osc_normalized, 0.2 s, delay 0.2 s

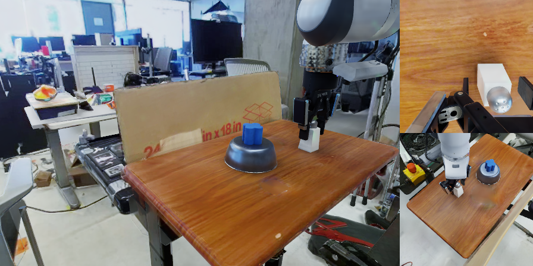R 550 -135 41, -1 -1 -100, 5 100 -1, 64. Camera 265 417 245, 76 -56 -34, -59 -81 0

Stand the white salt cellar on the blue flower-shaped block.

[0.001, 0.002, 0.001, 0.000, 0.000, 0.000, -0.43]
